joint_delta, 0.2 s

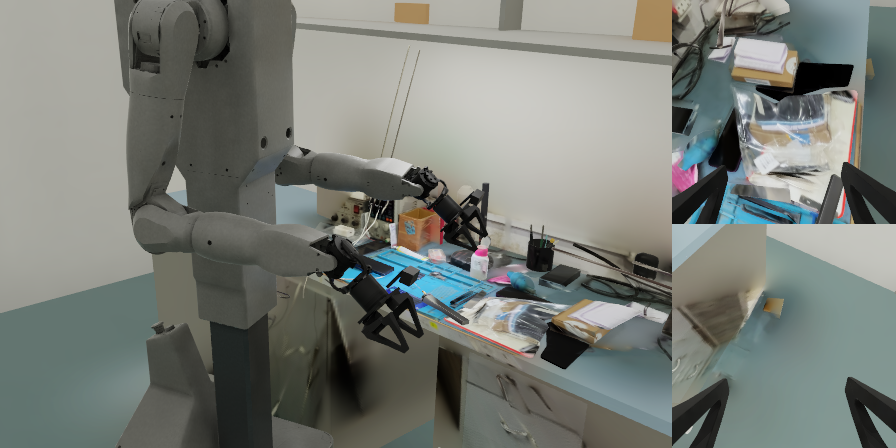R joints 6 -9 -1 96 -1 -39 0, 593 -297 226, 78 -8 -62, 0 -99 13, 89. L joints -7 11 -1 -98 0 41 3, 579 283 222, 76 3 -65, -9 -99 -14, 85. Torso joints -65. Base. Camera 955 -1396 879, -40 85 -34, 90 43 0

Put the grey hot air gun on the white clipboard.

R500500500500500500500499 L481537487502507511549490 B500500500
